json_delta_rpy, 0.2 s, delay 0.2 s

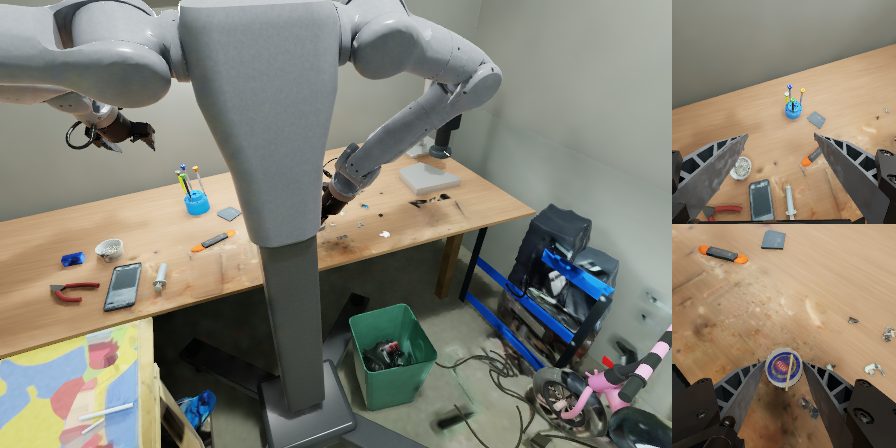R 202 -137 61, 38 32 -87, 66 -75 1, 44. L 355 291 293, 54 -16 -83, -26 -96 1, 83. Camera -628 101 707, 75 -27 -60, -34 -94 -1

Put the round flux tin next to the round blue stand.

{"right": {"position": {"x": 7.2, "y": 14.6, "z": -0.2}, "rotation": {"roll": -0.2, "pitch": 0.1, "yaw": 0.0}, "grip": 0.00}}
